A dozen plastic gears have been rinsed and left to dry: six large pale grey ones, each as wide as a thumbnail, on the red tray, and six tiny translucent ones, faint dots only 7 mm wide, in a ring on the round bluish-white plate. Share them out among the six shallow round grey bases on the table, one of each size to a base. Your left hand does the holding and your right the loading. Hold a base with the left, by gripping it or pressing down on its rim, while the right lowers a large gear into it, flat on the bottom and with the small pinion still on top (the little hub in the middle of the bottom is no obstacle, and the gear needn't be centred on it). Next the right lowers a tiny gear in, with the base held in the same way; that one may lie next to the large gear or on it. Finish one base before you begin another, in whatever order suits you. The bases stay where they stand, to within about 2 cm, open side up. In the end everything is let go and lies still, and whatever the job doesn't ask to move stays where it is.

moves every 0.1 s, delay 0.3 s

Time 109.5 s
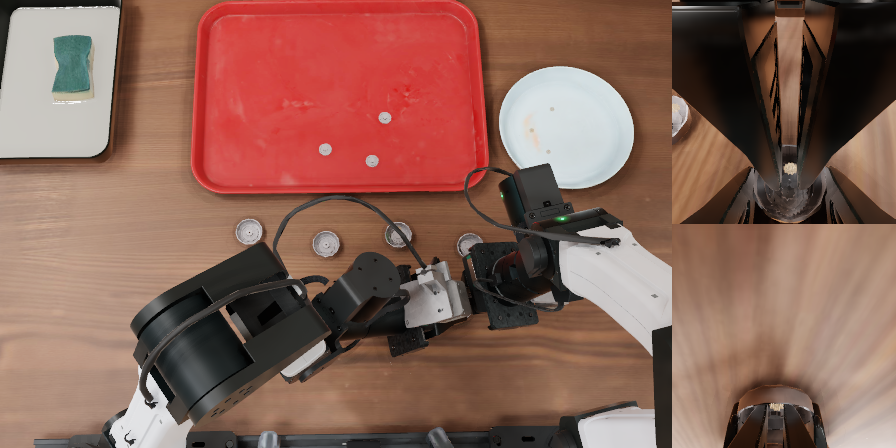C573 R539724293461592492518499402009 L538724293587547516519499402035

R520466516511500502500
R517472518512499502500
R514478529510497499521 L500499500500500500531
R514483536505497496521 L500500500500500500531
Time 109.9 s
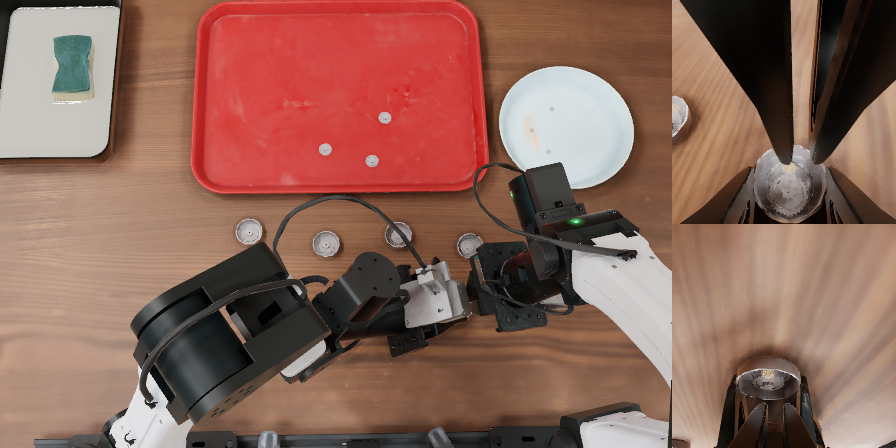C573 R540720292461592493517500402009 L538724293587547516519499402035

R516484543504498494511 L500500501501499500517
R513490545502498492500 L499500502
R510495547500498491500 L499500503
R508497547499498490500 L499500503
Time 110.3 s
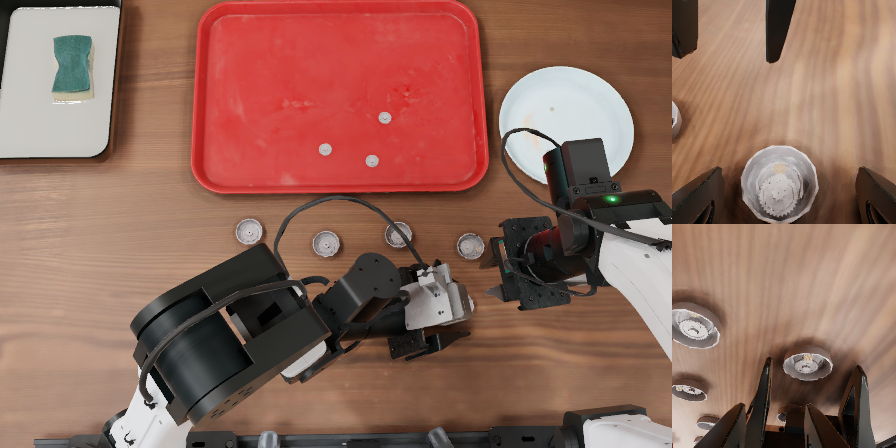C573 R546712300462592500517507402029 L538724292587546514517498401064

R498498544500494490500 L499492503
R488498542502490490500 L499485503
R482498538503488491500 L500479503
R475499533504486491500 L502471504502499498500
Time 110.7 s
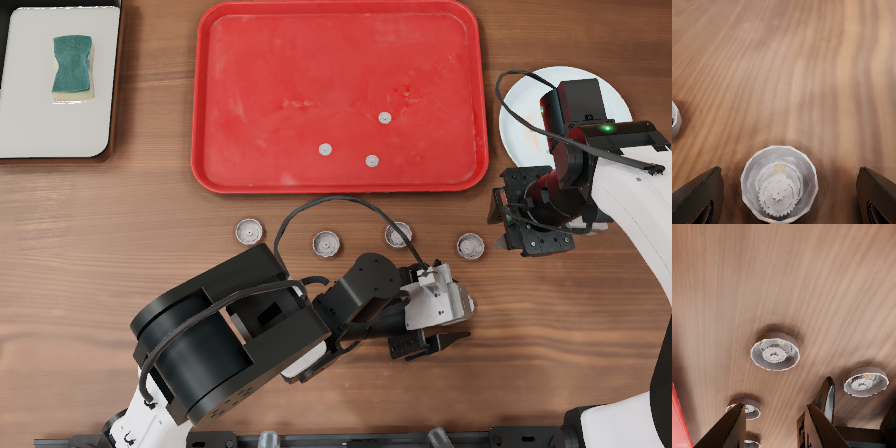C573 R548711314470595497519503402029 L538724292587547514517498401065

R471499529505484492500 L504464505503499496500
R473499523505485493500 L506463506505499494500
R472499521505484494500 L502463506505495494500
R469499521505482493500 L496465505504492495500
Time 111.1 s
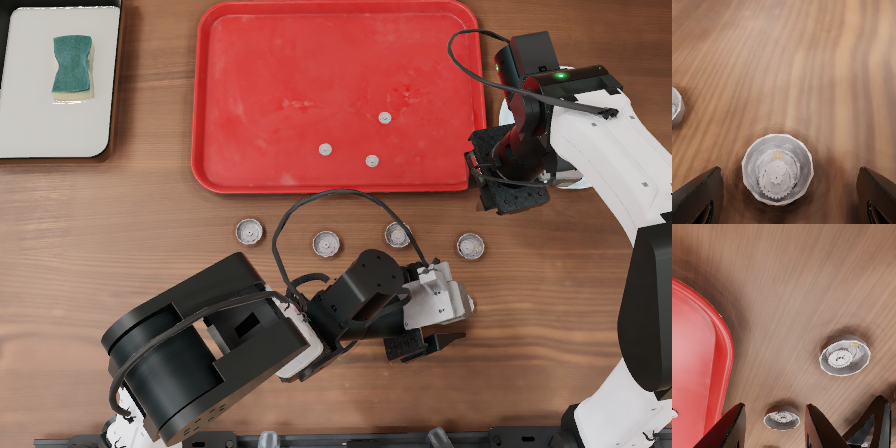C573 R542711326480598496531502405029 L536722291584552514518496402065

R471499518505484495500 L494469504504491496500
R469500518506483495500 L489478502503487496500
R468500519506483494500 L482486501502482497500
R471500518505484495500 L482490502502483497500
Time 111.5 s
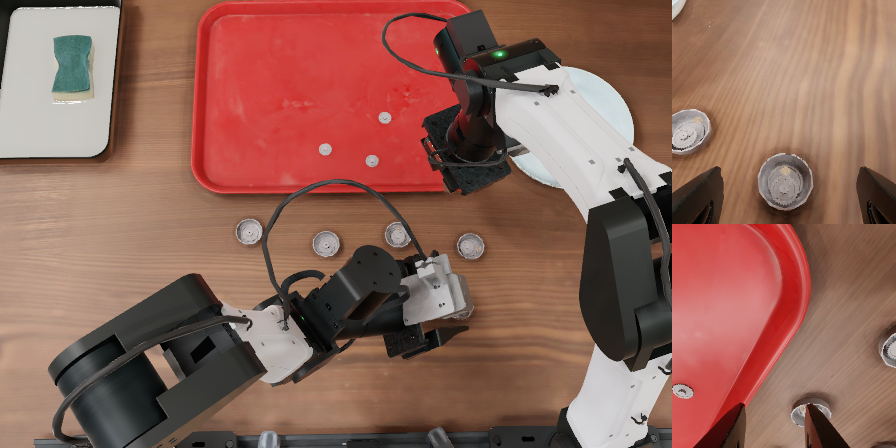C573 R533711331486599497545503411029 L536715292585550517522498402065

R470505517504484494500 L481488505503480497500
R469509519504483494500 L479488506503478497500
R473509517504485495500 L482489505503481496500
R478514512503487495500 L479489507503478496500
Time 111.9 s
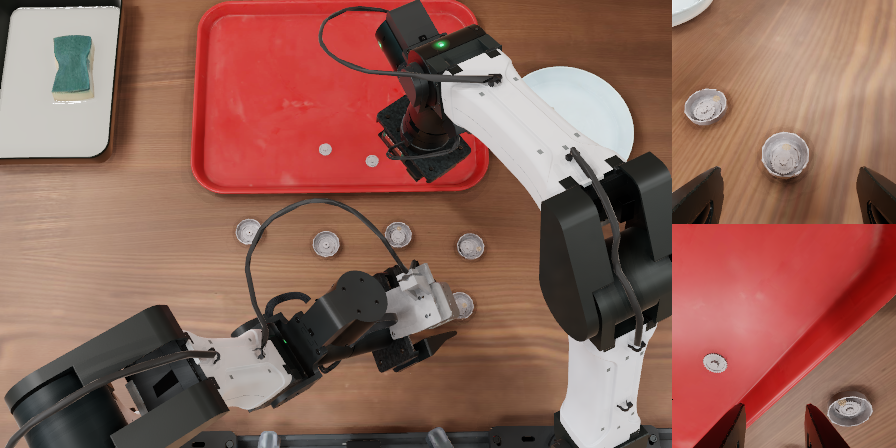C573 R521711337492600500562505422029 L530712290581550529535498406065

R483517511502489496500 L475490506503475496500
R488521509501492496500 L471492505503472496500
R493522505500494497500 L470495507503472496500
R496515505500497498500 L475496509502477496500
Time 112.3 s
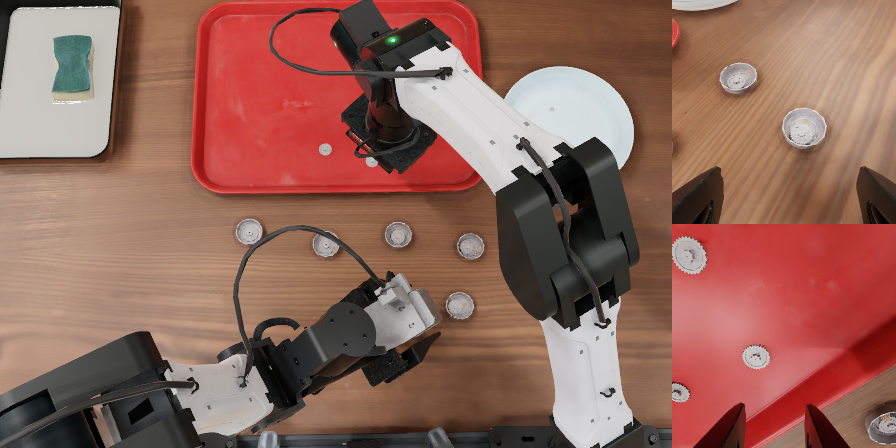C573 R513715341496600501572504431029 L524712289574551544551500414065

R496507506 L480498509502481496500
R496503505 L486499507503485496500
R496501505 L488501505503488496500
R496500505 L491502505502491497500
